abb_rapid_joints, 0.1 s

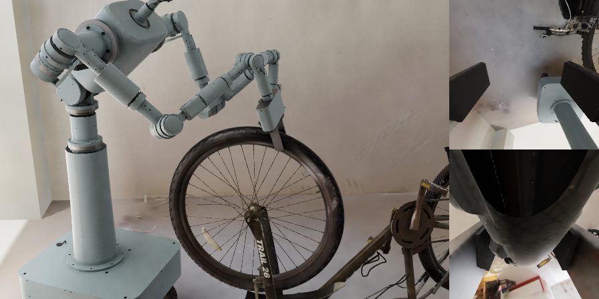R joints -1 107 -138 78 19 -99 59, 594 10 965, 24 22 -95, 0 97 23, 48. L joints -156 -89 102 -113 -7 133 -16, 450 405 887, -1 0 -100, 1 -100 0, 88. Camera 1006 -1674 1570, -32 88 -34, 94 35 0
T_ROB_R: MoveAbsJ [-0.8,107.2,-138.4,77.9,19.3,-98.7,59.1], vmax, fine, tool0;
T_ROB_R: g_MoveTo 48.0;
T_ROB_L: MoveAbsJ [-155.9,-89.4,102.1,-112.7,-6.8,132.6,-16.3], vmax, fine, tool0;
T_ROB_L: g_MoveTo 87.8;

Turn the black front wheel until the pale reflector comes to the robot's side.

T_ROB_R: MoveAbsJ [2.2,105.4,-141.2,75.3,24.0,-96.7,61.1], vmax, fine, tool0;
T_ROB_R: g_MoveTo 46.0;
T_ROB_L: g_MoveTo 86.7;
